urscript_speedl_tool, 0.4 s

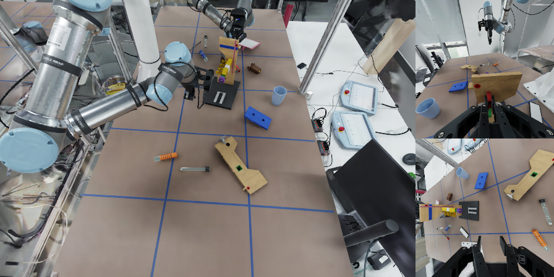R -57 664 728, 12 89 43, -25 45 -86, 49. L 152 729 1196, -25 49 -83, -95 5 32, 11. Camera 1008, 0 82 58, 100 0 0

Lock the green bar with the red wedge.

speedl(in_tool([0.000, 0.000, 0.000, 0.00, 0.00, 0.00]), a=5) # right
rq_move(114) # right
speedl(in_tool([-0.033, 0.000, 0.019, -0.02, 0.00, -0.04]), a=5) # left
rq_move(254) # left
